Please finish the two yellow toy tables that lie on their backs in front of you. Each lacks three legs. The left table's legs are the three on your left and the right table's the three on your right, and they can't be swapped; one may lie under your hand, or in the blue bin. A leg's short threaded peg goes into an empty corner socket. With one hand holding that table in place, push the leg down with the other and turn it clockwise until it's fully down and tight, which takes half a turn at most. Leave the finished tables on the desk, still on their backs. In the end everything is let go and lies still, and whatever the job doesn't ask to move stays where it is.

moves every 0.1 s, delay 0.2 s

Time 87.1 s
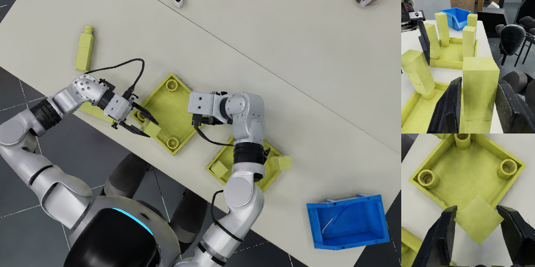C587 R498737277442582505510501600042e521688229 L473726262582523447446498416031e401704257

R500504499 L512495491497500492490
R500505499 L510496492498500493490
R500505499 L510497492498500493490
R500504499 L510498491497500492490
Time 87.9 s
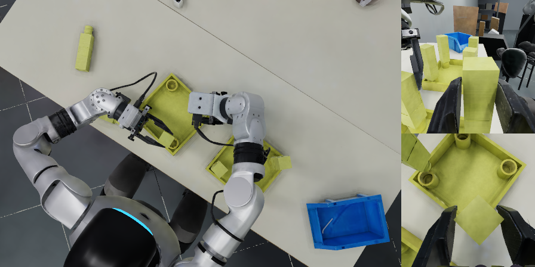C587 R498737277442582505509501600042e521688229 L482726256585502448448497415031e405714255

R500504499 L506497495499500495490
R500505499 L504496497500500496490
R500505499 L502496498
R500504499e498498502 L501496498
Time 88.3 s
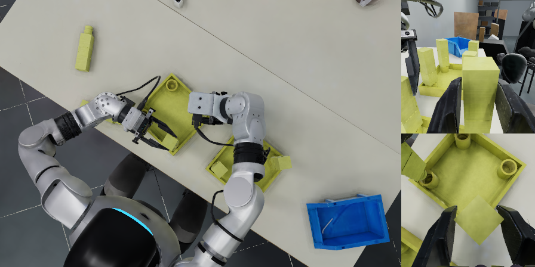C587 R498737277442582505509501600042e521687229 L484726255585497448448497415031e406717254

R500504499e497498502 L501496498
R500504499 L501495498
R500505499 L501495498
R501505499 L501496499
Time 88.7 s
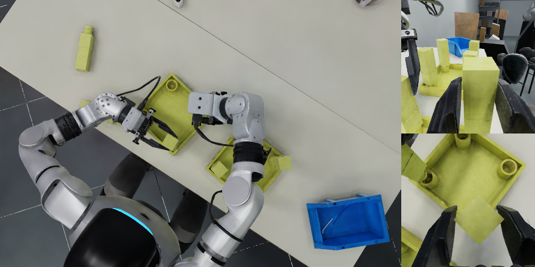C587 R498737277443582505509500600042e520687229 L484727255586497448448497414031e406717254

R500505499 L500497499
R500505499 L500498500
R501505499 L500498500
R500505499
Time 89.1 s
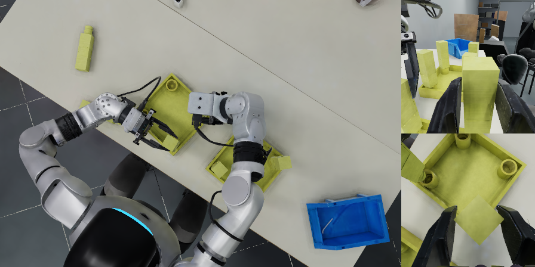C587 R498737277443582505509500600042e520687229 L484726254585496448448498415031e406717254

R500505499
R500505499
R500505499
R501505499 L499503501
R500505499 L498505502
R500505499 L498505502
R501505499 L498507502501500500490
R500505499 L498509501
R501505499 L498508501
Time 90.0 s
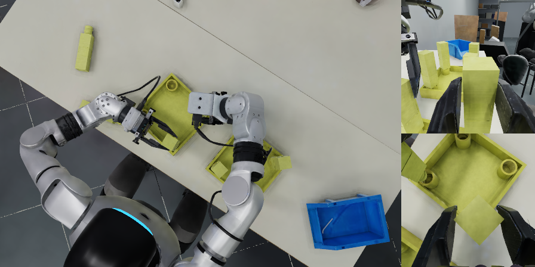C587 R498737277443582505509500600042e520687229 L484726255585495448448499415031e407718254

R501505499 L498509500
R501505499 L499510499
R500505499 L499510499
R501505499 L499510499
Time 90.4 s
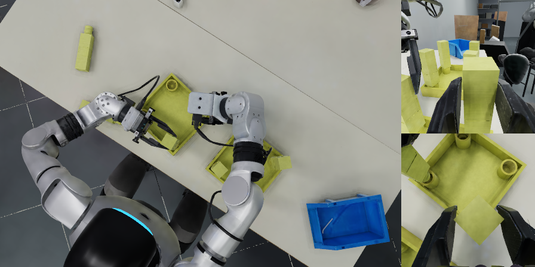C587 R498737277443582505509500600042e520687229 L484728255585495448448500415031e407719253

R501505499 L499511499
R500505499 L500511499
R500505499 L500511499
R501505499 L500511499
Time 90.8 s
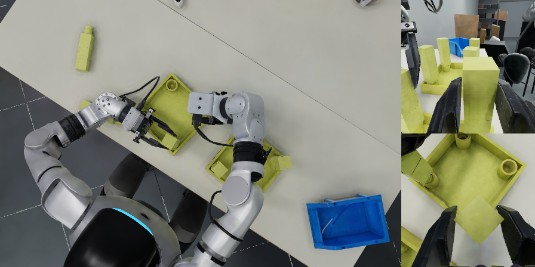C587 R498737277443582505509500600042e520687229 L484730255585495448448500414031e408720253

R501505499 L500510499
R501505499 L500509500
R501505499 L501510500
R500505499 L501509500
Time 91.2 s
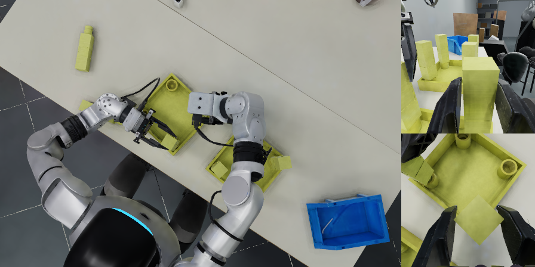C587 R498737277443582505509500600042e520687229 L483733255585495448447500415031e409722252

R500505499 L501511500
R500505499 L501513500
R500505499 L501512500
R500505498 L501509500
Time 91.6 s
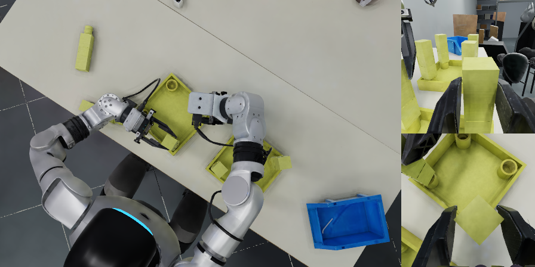C587 R498737277443582505509500600042e520687229 L483734255585494447447500415031e410723252

R501505499 L500500500500500500490
R500505499
R500505499
R500505499
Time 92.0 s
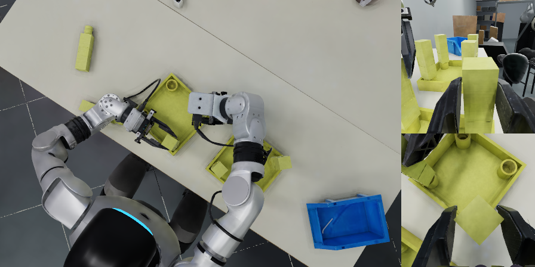C587 R498737277443582505509500600042e520687229 L483735255585493447447501415031e411724252

R500505499
R501505499 L500502500500500500514
R501505499 L500502500500500500513
R500505499 L500502500500500500511
R500505499
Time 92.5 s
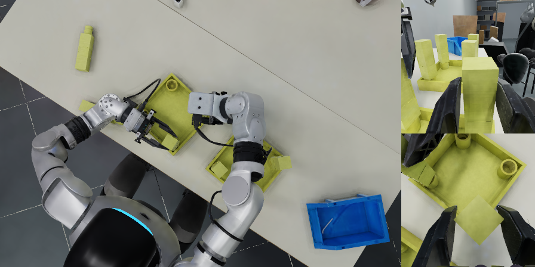C587 R498737277443582505509500600042e520687229 L483735255585493447447501415037e411724252

R500505499
R500505499
R501505499
R501505498 L499499498503501505527
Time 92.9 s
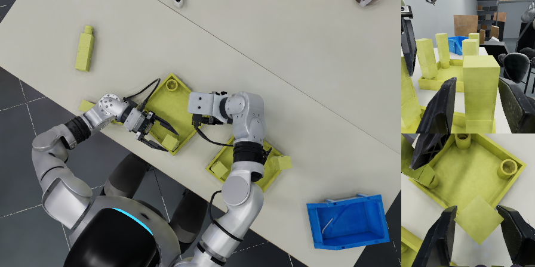C587 R498737277443582505509500600042e520687229 L484735255585493448448501415043e411723252

R500505499 L498498497506501509527
R500505498 L500496495510500514515
R501505499 L502495495513500516500
R500505499 L503495494515499517500
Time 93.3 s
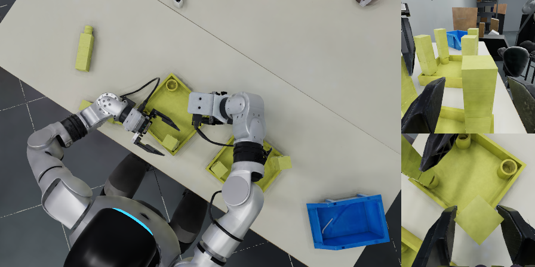C587 R498737277443582505509500600042e520687229 L483735255585502447447502415069e408720253

R500505499 L504495494515499516500
R500505499 L504495495515499516500
R500505499 L504495497516498516500
R500505499 L503496498516497516500
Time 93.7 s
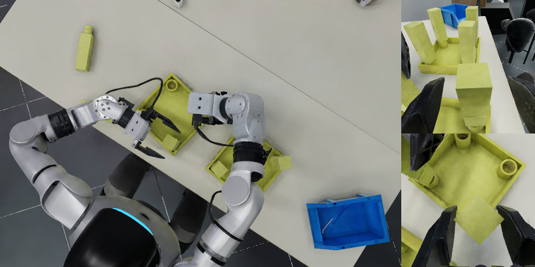C587 R498737277443582505509500600042e520687229 L483734253582529451447506416070e404710257

R500505499 L503498498516497516500
R500505499 L502499499515496517500
R500505499 L500501499515496518500
R500505499 L497505500514495519500
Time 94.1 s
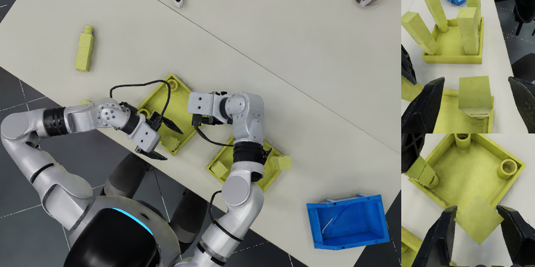C587 R498737277443582505509500600042e520687229 L485731253575553461447515417070e405701262

R500505499 L495506501514494520500
R500505499 L494507501513494520500
R500505499 L493509503513494521500
R500505499 L491511505513493522500
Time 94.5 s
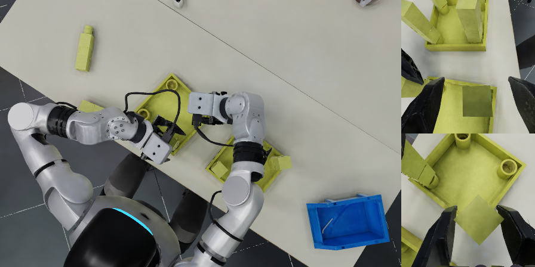C587 R498737277443582505509500600042e520687229 L487730252565572475446521418070e413697268

R500505499 L490510506513492522500
R500505499 L488510507511492521500
R501505499 L488508508509493520500
R501505499 L490509507508493520500
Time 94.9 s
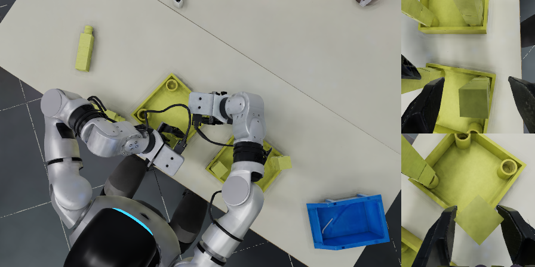C587 R498737277443582505509500600042e520687229 L486732252548587491445522420070e430693274

R500505498 L492509504508494521500
R500505499 L493509503506493521500
R500505499 L493512504505492519500
R500505499 L492515504503491521500
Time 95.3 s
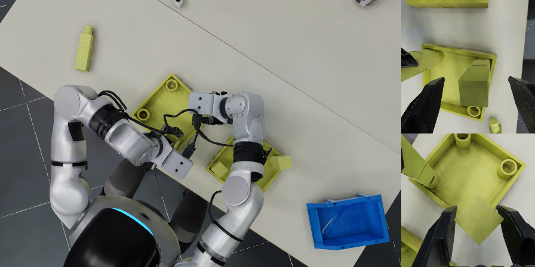C587 R498737277443582505509500600042e520687229 L484732254528596506443522421070e442678273

R500505499 L493513506504491521500
R500504499 L496511508504491521500
R500505499 L498507509505491520500
R500505499 L500504510506492520500
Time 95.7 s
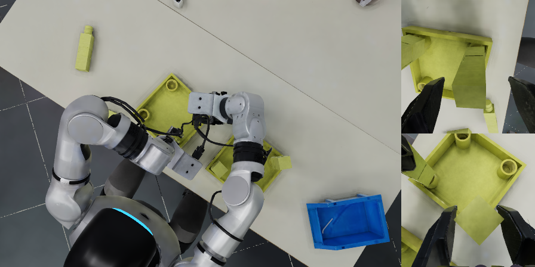C587 R498737277443582505509500600042e520687229 L481737254501599512442510419070e454662263

R500505499 L500503511505493521500
R500505499 L502501512504495513500
R500505499 L504497512504496504500
R500505499 L503496509503497499500
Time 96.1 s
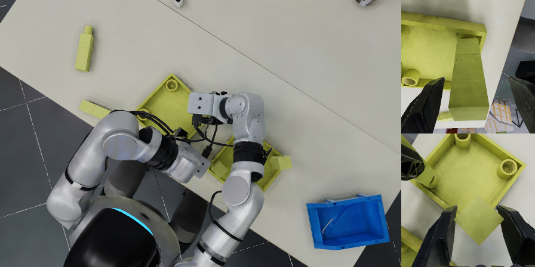C587 R498737277443582505509500600042e520687229 L480740255475596514445498417070e466665257

R500505498 L503498506503498499500
R500505499 L503498506502498499500
R500505499 L503498505
R500504499 L502498504
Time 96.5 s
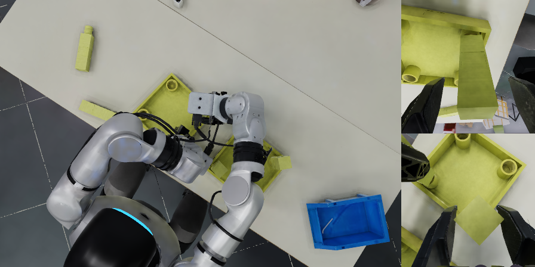C587 R498737277443582505509500600042e520687229 L480739256472595515447498416070e467666256

R500505498 L502499503
R500505498 L501499502
R500505499
R500505499
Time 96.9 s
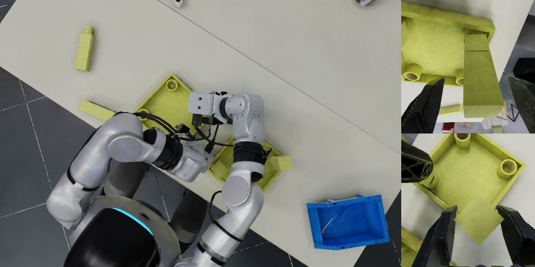C587 R498737277443582505509500600042e520687229 L481739257472595516448499415070e467666256

R500505499
R500505499
R500505499
R500505498 L499500499500500500471
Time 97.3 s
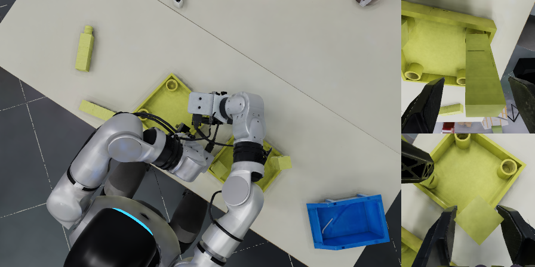C587 R498737277443582505509500600042e520687229 L481739257472595516448499415070e467666256

R500505498 L497501498500500500471
R500505499 L496503498500500500460
R500505499 L497503498500500500460
R500504499 L499502499500500500470
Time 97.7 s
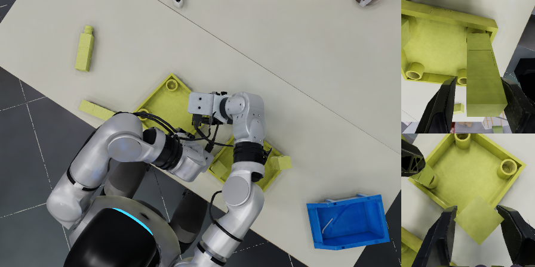C587 R498737277443582505509500600042e520686229 L480739257473595516448500415038e467666256

R500505498 L499502499499500500470
R500505498 L499502499499500501470
R500505498 L498507499
R500505499 L498511500
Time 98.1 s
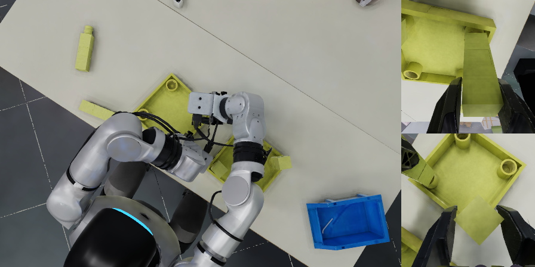C587 R498737277443582505509500600042e520687229 L480739257473595516448500415031e467666256

R500505499 L498511500500508500490
R500504499 L498508499500515501490
R500504498 L499506499500522501490
R500505498 L500504499499524501490
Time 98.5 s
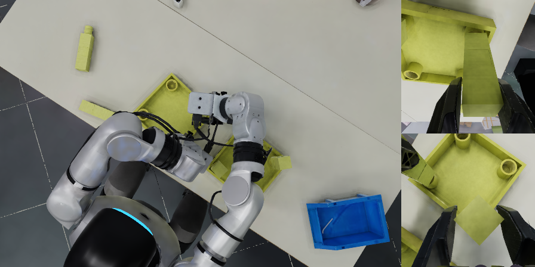C587 R498737277443582505509500600042e520687229 L480739257474595518445500416031e467666257

R500505498 L500502498499525501490
R500505499 L500502498499525501490
R500505499 L500502498499524501490
R500504499 L500503499499524501490
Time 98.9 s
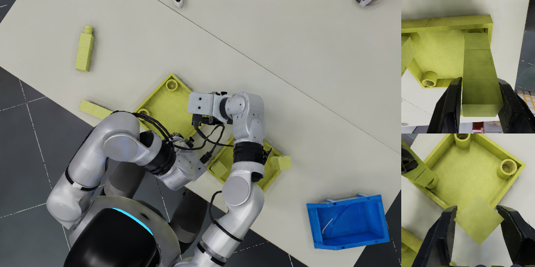C587 R498737277443582505509500600042e520686229 L480739257479595524425500434031e466665257

R500505498 L499505499499524501490
R500505498 L499506499499524501490
R500504499 L498506499499524501490
R500505499 L498505499499524501490
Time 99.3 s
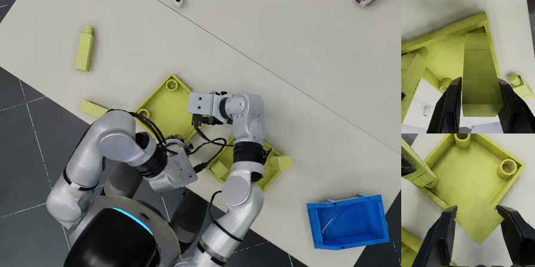C587 R498737277443582505509500600042e520687229 L481740257487595529409500458031e464663257

R500505499 L498505499499524501490
R500504498 L498505499499525501490
R500505498 L497505499499525502490
R500505498 L497505498499524502490
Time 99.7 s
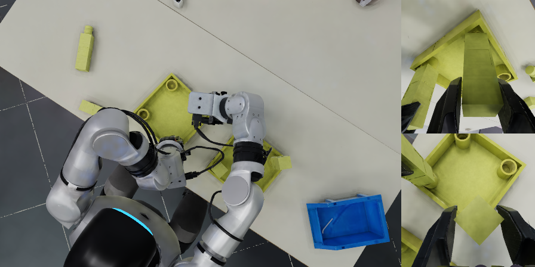C587 R498737277443582505509500600042e520687229 L481740257496595531401500485031e462661258

R501505499 L497505498499524502490
R500505498 L497505498499524502490
R500504498 L497507499499524502490
R500505498 L497509499499524502490
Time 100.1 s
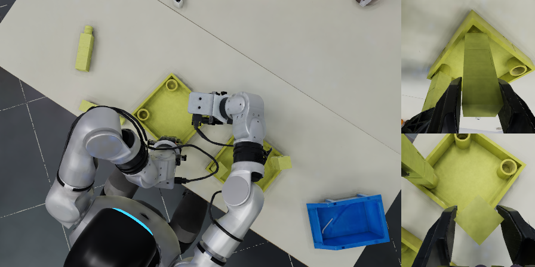C587 R498737277443582505509500600042e520686229 L482740257505595531401500514031e459659258

R500505498 L496508499499524502490
R500504499 L496506499499523502490
R500505498 L496506499499529501490
R501504498 L496508498499533502490e493496500
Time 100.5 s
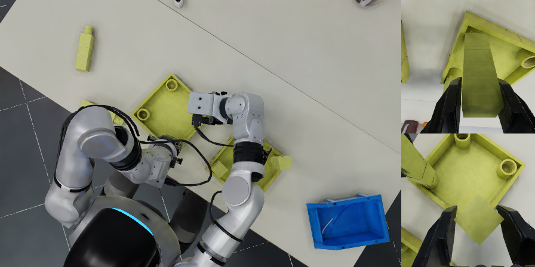C587 R498737277443582505509500600042e520686229 L482740258512595530407500536031e456657258

R500504498 L500500500500500500490
R499505498 L500500500500500500490
R498504498
R500504498 L499501500500503500490
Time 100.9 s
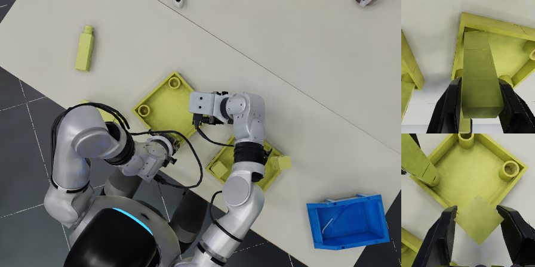C587 R498737277443582506510500599042e521686229 L482741258518594528416500555031e454656258

R499504498
R499504498
R500504498
R499504498 L500501499500504500490
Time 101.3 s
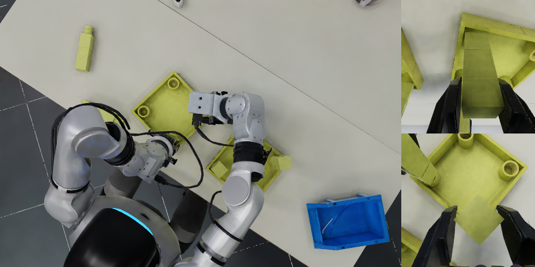C587 R498737277443582506510500600042e520687229 L481741258518594528416500554031e454656258

R499504498 L500502499500506500490
R500504498 L501503499500508500490
R499504498 L501502498499509500490
R499504498 L500500500500500500490
R498504497 L500500500500500500490
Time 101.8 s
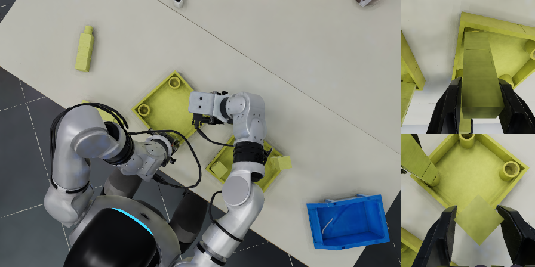C587 R499737277443582506510500599042e520686229 L481741259519594528419499559031e453656258

R498504497
R498504498
R499504498
R499504498
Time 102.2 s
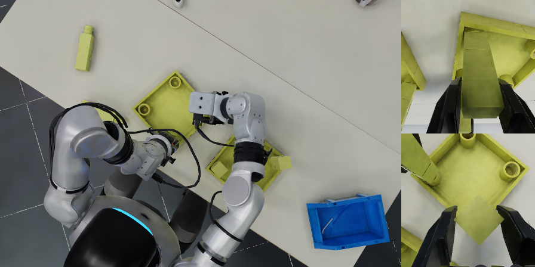C587 R499737277443582506510500599042e521686229 L481741259520594528419499559031e453655258

R498504498498502500490 L501500497500499500490
R498504498498504500490 L502500495500497500490
R498504498498506500490 L503500493500496500490
R498504499499507500490 L503499492499495500490
R498504499499505500514 L503499494499497500514
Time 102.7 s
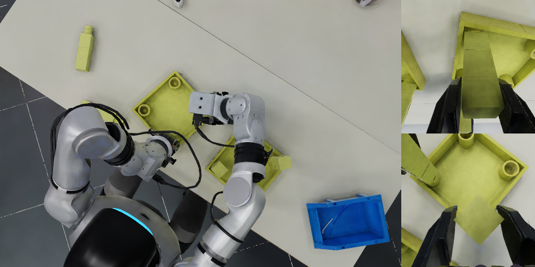C587 R499737277443582507512500599042e521686229 L482741259519594529418499558031e454656258

R498505499499503500512 L502500496499499500512
R499504500499502501509 L501500498499500500509
R499497501
R500495503
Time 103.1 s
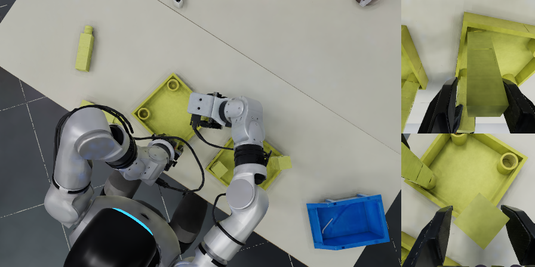C587 R498739276445583509518502598052e522685228 L483740257519594528417500556041e455656257

R500495502
R514476499501500500509 L494477494500499500509
R527457496501500500509 L489454486500499500509
R522465496 L489464490496493497505
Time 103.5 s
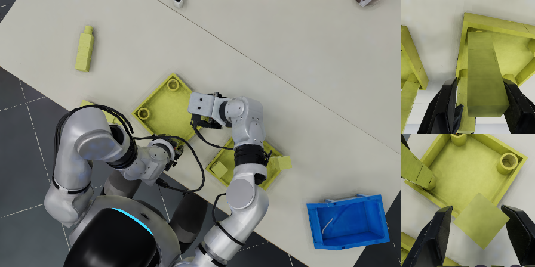C587 R499738276444582509518502598054e523684228 L483739257519594528417500556043e454655257

R508485498 L490491497491488496500
R500497499 L493504507490483494500
R500498501 L496503512492481491500
L497503514492480490500
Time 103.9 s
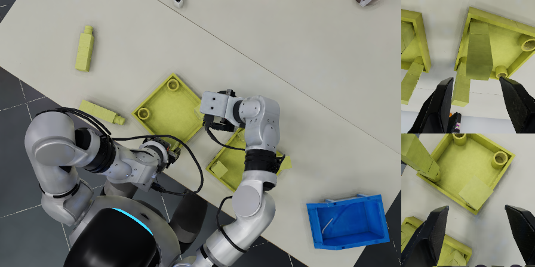C587 R505728275444583509518502598060e525680226 L481728255522594526412508547050e442649256

L497504514492480491500
L497503515492480491500
L497503515493480491500
L498502517493479490500
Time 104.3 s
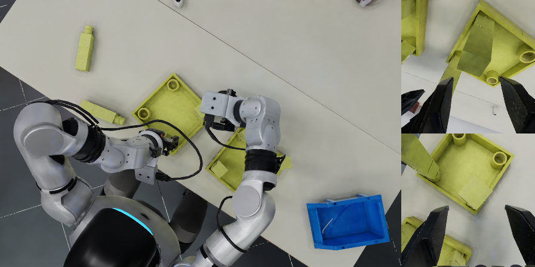C587 R505728276444582509519501598060e525680226 L480729260528593522405523523050e436652259

L498503517493480491500e483515511
R491499489500501505500 L498503517493480491500e482516510
R483497479500503509500 L500501518494480490500
R475499470500508511500 L501499518494481489500
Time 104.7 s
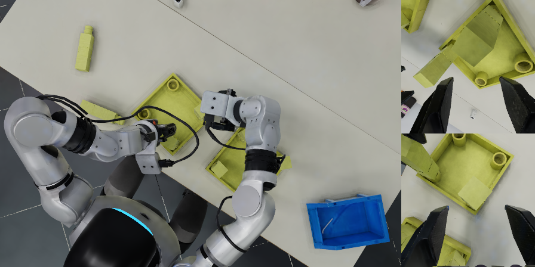C587 R505728275444582510519501598060e526679224 L479731265533592521406535495050e430657263

R470502469501511511500 L500501518493481489500
R469506466501514509500 L499502518493481490500
R469508465501516507500 L498503518493481491500
R478508474500510504500 L499501512496487494500
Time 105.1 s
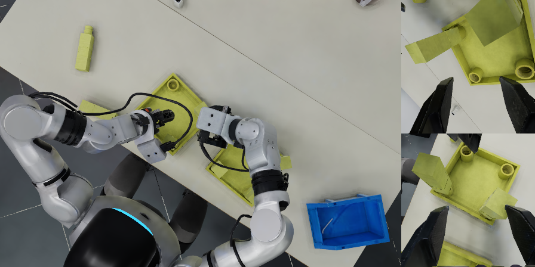C587 R499726267436574520531501595060e533674215 L478731272539589522416545469050e424661265

R478510473499510502500 L499501512496488493500
R478512472499513500500 L500501513496487492500
R480511471498512500500 L500501511496488493500
R487509481498506500500e505506492 L500501512496488492500
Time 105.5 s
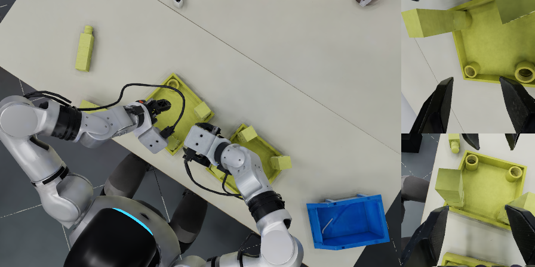C587 R492728258438571533547499588060e537672206 L477732277542587524428548450050e420664265

R495505491e503506496 L498501515495485490500
R497502497 L497502518494482488500
R498501498 L497503517494482488500
R498501497 L497503517494481488500
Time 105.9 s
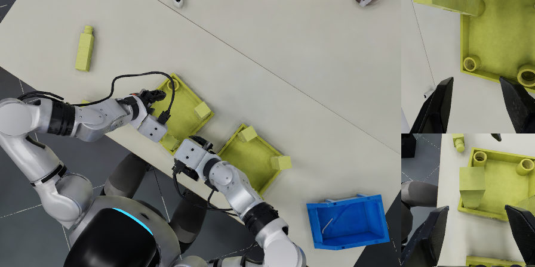C587 R489730253441571537554501584060e538672203 L475734282546585527444551435050e416668265

R498501497 L497502517495481487500
R499502497 L496502517495481487500
R499502499 L495502516496482487500
L494502516497482487500
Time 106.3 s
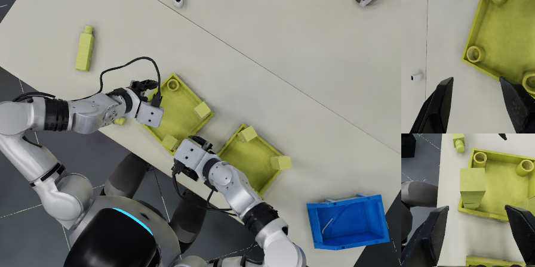C587 R488730253441571537554501584060e538672203 L472736288549581533469551420050e413671265

L493503515497482486500
L492504515497481486500
L491504515498481486500
L490503514499481486500
